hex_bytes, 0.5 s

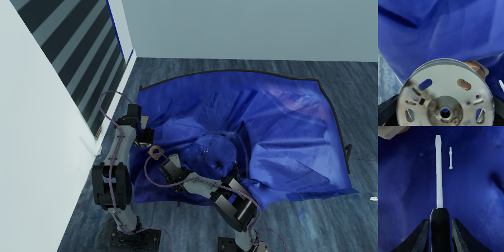R -51 965 382, -17 83 53, 95 0 30, 20. L -205 849 511, 3 94 35, 99 0 -10, 77. Camera 1011, 2 82 57, 100 -2 0

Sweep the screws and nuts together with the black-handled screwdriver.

7F48058017FD7FF7F9FFF800800800800800800981
